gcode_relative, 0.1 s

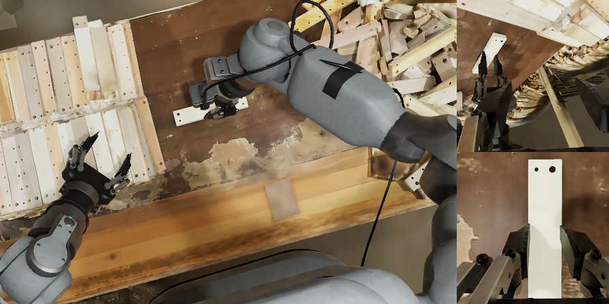R 428 -27 11, 0 37 -93, 100 1 0, 30. L 367 152 186, 64 -43 -63, 71 63 29, 61. Camera 136 4 1257, 15 -4 -99, -26 -96 0

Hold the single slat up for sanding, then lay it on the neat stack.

T1 G91 G1 X-0.5 Y0.1 Z-0.1 A0.0 B0.0 C0.2 S0.0
T2 G91 G1 X0.0 Y0.0 Z0.0 A0.0 B0.0 C0.0 S60.4
